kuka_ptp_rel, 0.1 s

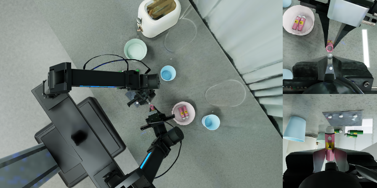R joints 3 106 44 6 -54 -62, 343 -96 123, 26 83 -50, -97 23 -13, 17. L joints -33 118 88 -42 24 -126, 345 -55 156, -1 -50 -87, -100 1 1, 10. Camera 304 -56 1131, 4 5 -100, 82 -58 0

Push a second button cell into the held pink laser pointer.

R: GRIP(0.0)
L: PTP_REL {A1 0.02, A2 0.08, A3 0.17, A4 -0.20, A5 0.04, A6 0.28}
L: GRIP(0.0)
